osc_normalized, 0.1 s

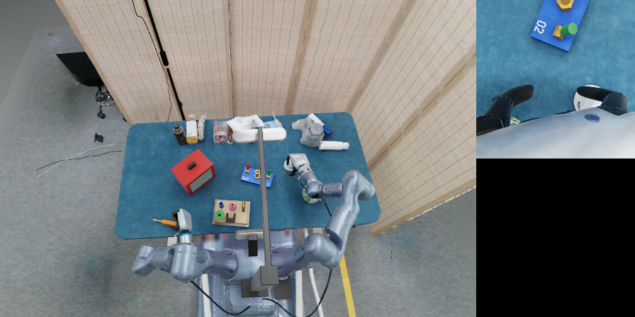R 465 -226 118, -4 39 -92, 100 5 -2, 52, tips -4 88 128, -15 131 148, -20 78 90, -37 79 82, -54 81 72. L 243 376 49, 20 67 -72, 96 -27 2, 59, tips 3 86 135, 19 133 152, 19 79 82, 36 83 73, 54 83 67. Camera -119 46 1397, 46 -1 -89, -4 -100 -2

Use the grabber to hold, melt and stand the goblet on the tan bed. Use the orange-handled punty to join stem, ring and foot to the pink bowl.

[-0.062, -0.066, 0.026, 0.009, 0.007, 0.032, 0.14, 0.000, 0.000, 0.000, 0.000, -0.007, -0.001, 0.000, 0.000, 0.000, 0.000, 0.000, 0.000, 0.000, 0.000, 0.000, -0.006, 0.007, -0.004, 0.002, 0.001, 0.006, -0.07, 0.000, 0.000, 0.000, 0.000, 0.000, 0.000, 0.000, 0.000, 0.000, 0.000, 0.000, 0.000, 0.000, 0.000, 0.000]
